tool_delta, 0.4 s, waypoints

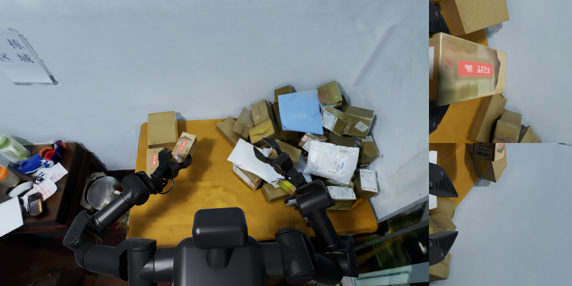R 198 959 600, -53 25 81, 74 -33 58, 52. L -179 1096 630, 28 50 82, 95 0 -33, 77. Camera 1278, -1 84 54, 100 1 0

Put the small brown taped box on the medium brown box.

R500500500500500500498 L473418452533500481459
